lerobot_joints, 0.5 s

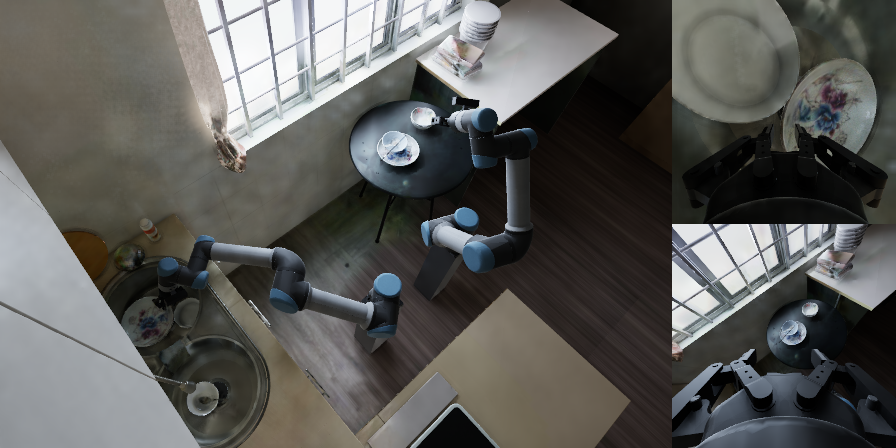R joints -203 -131 81 -81 -89 19, 245 -205 647, 61 -24 -75, -58 -78 -22, 85. L joints -140 -21 27 -108 -75 -138, 588 1002 47, -2 33 -94, 1 94 33, 34. Camera -342 863 1886, 36 -33 -87, -65 -76 2
{"right_j1.pos": -202.9, "right_j2.pos": -131.3, "right_j3.pos": 80.7, "right_j4.pos": -80.9, "right_j5.pos": -89.2, "right_j6.pos": 18.7, "right_grip.pos": 100, "left_j1.pos": -140.2, "left_j2.pos": -21.2, "left_j3.pos": 26.7, "left_j4.pos": -107.5, "left_j5.pos": -74.7, "left_j6.pos": -138.2, "left_grip.pos": 40}

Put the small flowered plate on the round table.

{"right_j1.pos": -202.9, "right_j2.pos": -131.3, "right_j3.pos": 80.7, "right_j4.pos": -80.9, "right_j5.pos": -89.2, "right_j6.pos": 18.7, "right_grip.pos": 100, "left_j1.pos": -139.9, "left_j2.pos": -19.6, "left_j3.pos": 25.6, "left_j4.pos": -108.0, "left_j5.pos": -74.8, "left_j6.pos": -137.9, "left_grip.pos": 0}
